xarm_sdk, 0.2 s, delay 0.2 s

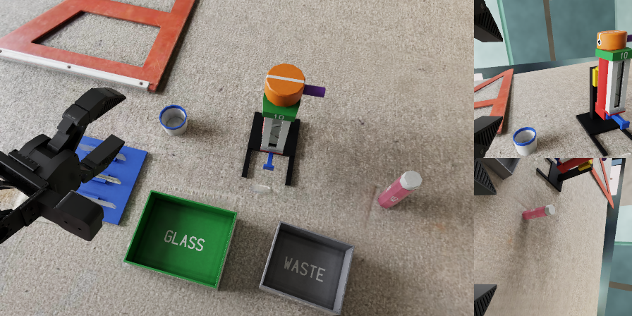R 265 -449 253, 73 32 -60, 38 -92 -3, 108. L 404 250 256, 90 -22 -37, -34 16 -93, 95. Camera 157 -5 761, 40 10 -91, 25 -97 0
right.set_servo_cartesian([264.9, -448.9, 252.9, -176.8, -53.0, 19.8])
right.set_gripper_position(850)
left.set_servo_cartesian([403.6, 250.3, 256.5, -111.8, 4.1, -105.6])
left.set_gripper_position(746)

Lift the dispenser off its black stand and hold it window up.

left.set_servo_cartesian([445.8, 166.1, 256.7, -115.5, 34.8, -116.9])
left.set_gripper_position(727)
